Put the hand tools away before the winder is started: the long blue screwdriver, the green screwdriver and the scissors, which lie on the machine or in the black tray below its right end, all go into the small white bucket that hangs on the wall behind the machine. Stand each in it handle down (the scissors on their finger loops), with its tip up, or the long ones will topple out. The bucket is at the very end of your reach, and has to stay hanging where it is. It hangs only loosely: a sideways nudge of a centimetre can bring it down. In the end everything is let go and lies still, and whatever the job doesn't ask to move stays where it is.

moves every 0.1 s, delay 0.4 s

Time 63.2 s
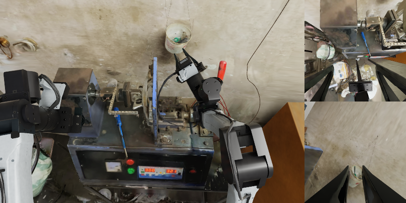C558 R523638389452469582580445526031 L433637325508586550600497491098

R493526463504488483500
R495528466503489485500
R495527463503489485500
R494530462503488485500
R495532465501489486500
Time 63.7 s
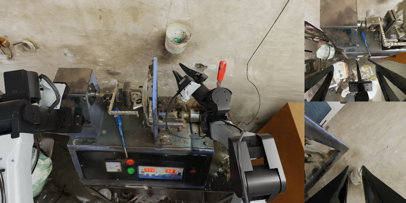C558 R520642375433477571560427533031 L433637325508586550600497491098

R496534463502489486500
R496536461502488485500
R497537463501489487500
R496537462501488487500
R497538460501487487500
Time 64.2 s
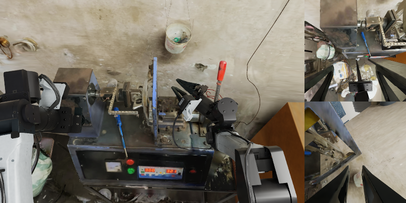C558 R517646362421485560542415533031 L433637325508586550600497491098

R497539461500487488500
R497539459501487488500
R495540457502487489500
R495540458501487490500
R491540459503488489500
